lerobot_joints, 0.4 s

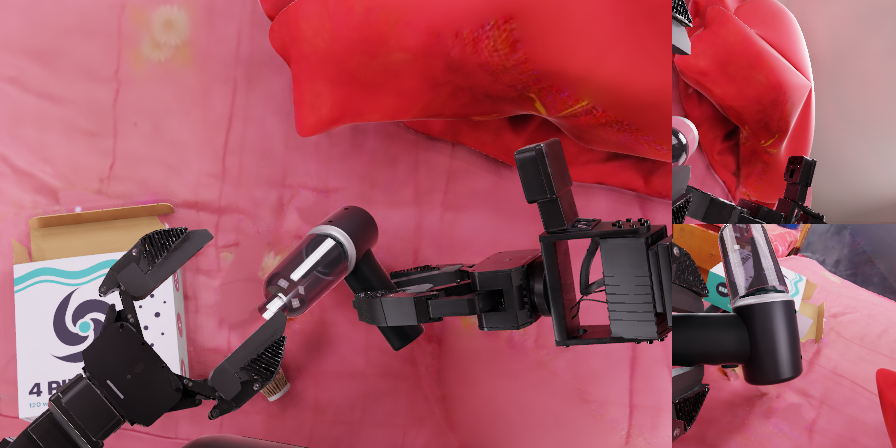R joints 9 -26 -1 -119 -70 81 13, 264 -54 106, 9 85 -51, 32 -51 -80, 41. L joints 43 40 -8 -136 9 -2 -18, 286 53 213, 62 -76 -19, -78 -61 -13, 82. Camera 169 -7 994, 19 -2 -98, -9 -100 0
{"right_j1.pos": 8.7, "right_j2.pos": -26.2, "right_j3.pos": -1.4, "right_j4.pos": -119.1, "right_j5.pos": -69.8, "right_j6.pos": 81.5, "right_j7.pos": 12.7, "right_grip.pos": 50, "left_j1.pos": 42.7, "left_j2.pos": 40.5, "left_j3.pos": -8.5, "left_j4.pos": -136.4, "left_j5.pos": 9.0, "left_j6.pos": -2.0, "left_j7.pos": -17.6, "left_grip.pos": 100}

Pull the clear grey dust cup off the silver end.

{"right_j1.pos": 9.8, "right_j2.pos": -33.5, "right_j3.pos": -3.2, "right_j4.pos": -109.6, "right_j5.pos": -75.7, "right_j6.pos": 74.8, "right_j7.pos": 23.4, "right_grip.pos": 0, "left_j1.pos": 26.1, "left_j2.pos": 32.8, "left_j3.pos": -23.3, "left_j4.pos": -120.0, "left_j5.pos": 2.1, "left_j6.pos": -10.5, "left_j7.pos": -23.8, "left_grip.pos": 100}
